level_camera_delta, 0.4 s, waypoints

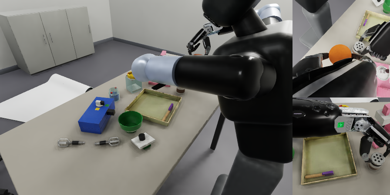R 257 322 845, -4 71 -70, -100 -1 5, 49, tips 1 12 146, -9 77 134, -10 40 76, -28 43 76, -45 48 72. L 175 430 781, 49 86 -11, 29 -4 96, 43, tips -21 10 142, -11 67 129, 0 49 79, 16 48 69, 34 54 70. Camera 496, 0 56 83, 100 0 0

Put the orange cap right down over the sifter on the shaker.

R500500500500500500451t500500500i500500500r500500500 L501507500501500499457t500500500
